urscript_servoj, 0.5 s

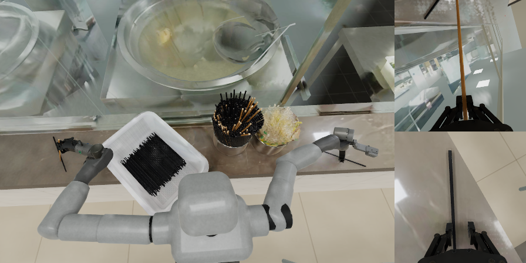R joints 59 33 72 -41 10 35 -69, 274 -802 22, -21 -45 -87, -87 49 -4, 25. L joints 55 97 -34 -95 81 3 -76, 436 700 204, 37 91 -19, -86 41 30, 7. Camera -27 30 1112, 45 -2 -89, -9 -100 -2
servoj([1.0279, 0.5690, 1.2495, -0.7207, 0.1801, 0.6025, -1.2033]) # right
rq_move(166) # right
servoj([0.9677, 1.6937, -0.5872, -1.6561, 1.4109, 0.0478, -1.3216]) # left
rq_move(229) # left

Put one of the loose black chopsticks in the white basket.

rq_move(164) # right
servoj([0.8498, 1.6447, -0.6452, -1.7272, 1.4213, -0.1629, -1.3592]) # left
rq_move(255) # left
